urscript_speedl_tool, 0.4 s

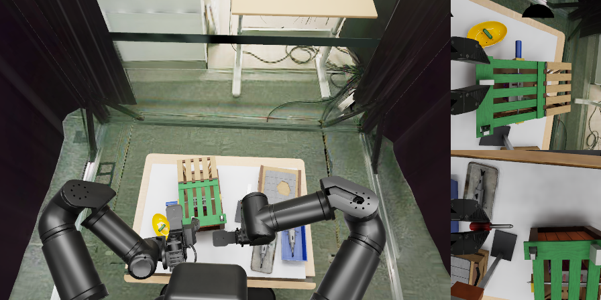R 79 1116 243, 0 97 25, -9 -25 96, 15. L -145 1072 261, -4 87 50, 99 -1 11, 37. Camera 1292, 0 88 47, 100 0 0

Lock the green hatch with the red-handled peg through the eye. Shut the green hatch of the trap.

speedl(in_tool([0.008, 0.011, 0.005, -0.05, -0.05, -0.01]), a=5) # right
rq_move(235) # right
speedl(in_tool([0.054, -0.099, -0.028, -0.02, -0.04, 0.03]), a=5) # left
rq_move(166) # left
